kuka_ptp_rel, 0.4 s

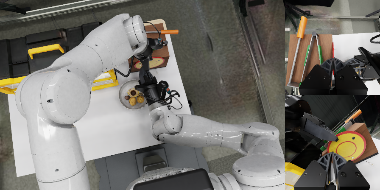R joints -76 -57 18 -106 58 -41 -50, 427 -28 135, 98 12 -17, -2 -74 -67, 0. L joints 158 93 -125 -70 -91 20 -38, 462 -64 164, 0 -28 -96, -100 3 0, 3. Camera 155 31 1025, 19 -4 -98, -21 -98 0

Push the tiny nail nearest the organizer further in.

R: PTP_REL {A1 -0.39, A2 -1.33, A3 2.67, A4 2.08, A5 1.71, A6 1.71, A7 2.80}
R: GRIP(0.3)
L: GRIP(0.0)
